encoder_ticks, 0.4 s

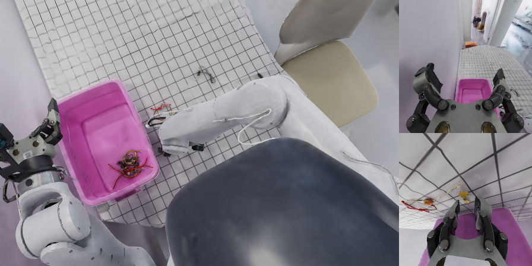R joints 3 -100 -52 -71 -153 -13 -27, 371 73 13, 12 19 -97, -86 51 -1, 32. L joints 73 -85 -101 -141 78 -2 -66, 472 289 490, 99 0 -12, 0 -100 0, 121. Camera 186 25 1043, 16 -8 -98, -43 -90 0
2083,913,1460,1245,309,1896,1738,32,2883,1081,902,440,2930,2024,1295,121

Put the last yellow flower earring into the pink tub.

2079,910,1457,1248,305,1895,1743,0,2883,1081,902,440,2930,2024,1295,121
